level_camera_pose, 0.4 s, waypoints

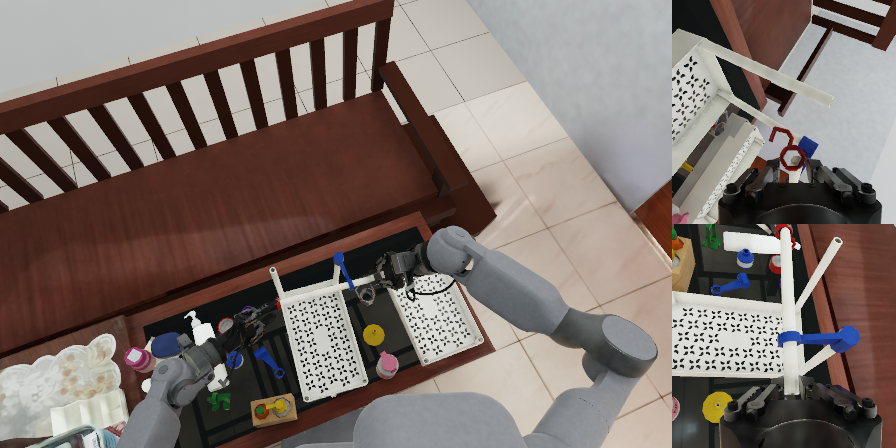R 72 1186 425, -54 84 8, -25 -25 93, 16. L -165 1191 354, 70 27 66, -12 -87 48, 27. Camera 1461, -1 90 44, 100 1 0
R518796356446584508475475593016 L459798338570527566488413548027

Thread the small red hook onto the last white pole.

R518796356446584508474475593000 L465797340571526566487413548000
